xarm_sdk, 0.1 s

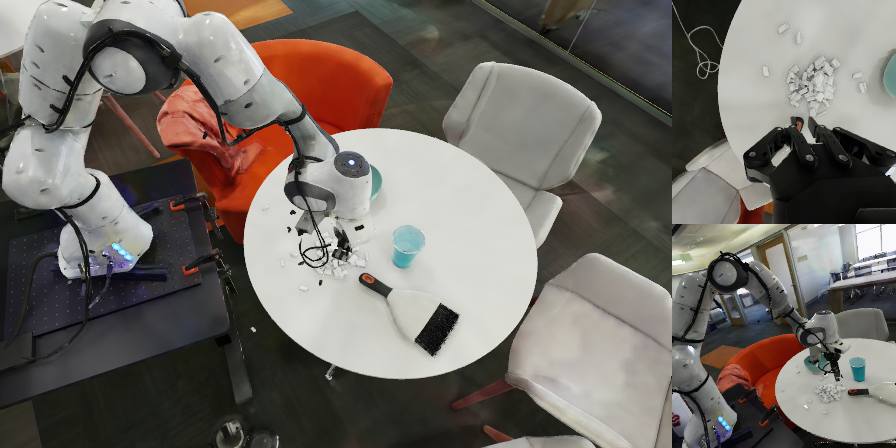R 527 -220 140, -1 -1 -100, 71 70 -1, 27. Camera 296 -700 1062, 22 52 -83, 93 -36 2
arm.set_servo_cartesian([527.1, -220.4, 140.2, -179.3, -0.2, 134.6])
arm.set_gripper_position(260)

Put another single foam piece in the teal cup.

arm.set_servo_cartesian([449.9, -217.4, 134.3, -180.0, 0.0, 137.1])
arm.set_gripper_position(255)
